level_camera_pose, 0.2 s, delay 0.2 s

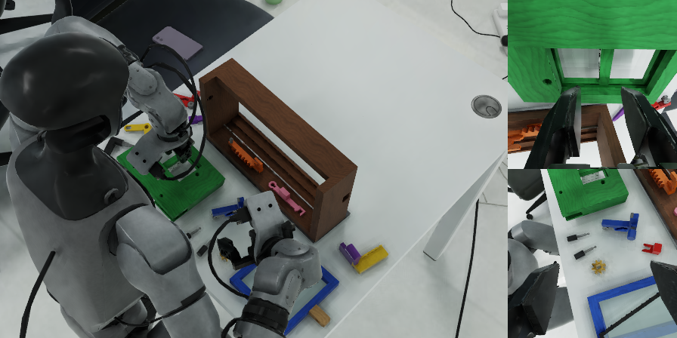R -17 940 485, -47 64 61, 87 20 46, 80. L -144 982 682, -1 98 22, -70 -17 70, 35. Camera 1054, 0 84 55, 100 0 0
R496735371453564561587520546080 L464745420499598522430483570035

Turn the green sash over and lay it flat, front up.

L462746421495597522430481569034
